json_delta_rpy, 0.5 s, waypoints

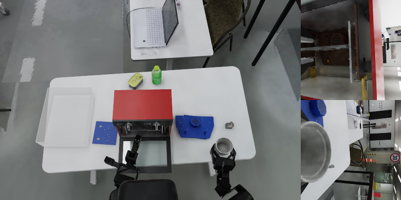R 385 -383 97, 96 -21 -17, -22 -98 0, 80. L 435 46 130, 94 -33 -1, -1 -5 100, 27. Camera 49 -25 1329, 45 0 -89, -5 -100 -2

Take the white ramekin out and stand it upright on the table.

{"right": {"position": {"x": 3.7, "y": -64.6, "z": -14.2}, "rotation": {"roll": -0.1, "pitch": -0.3, "yaw": -3.4}, "grip": 0.37}, "left": {"position": {"x": 14.5, "y": -17.3, "z": -5.6}, "rotation": {"roll": -3.0, "pitch": 0.5, "yaw": -0.5}, "grip": 0.26}}
